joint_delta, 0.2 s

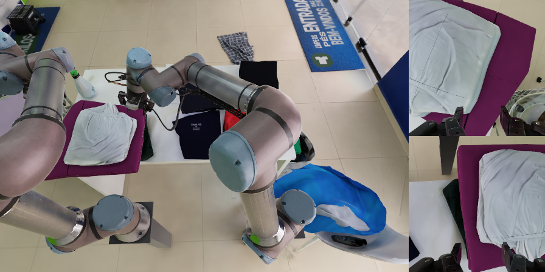R joints 129 -66 85 -122 -78 49, 419 283 209, 4 29 -96, 13 95 29, 60. L joints 110 -86 99 -103 -90 3, 435 606 247, 0 0 -100, -30 95 0, 55. Camera -162 -3 1011, 49 0 -87, -3 -100 -1

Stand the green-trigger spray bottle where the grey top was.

R424511474555496386514 L486575345581498294510
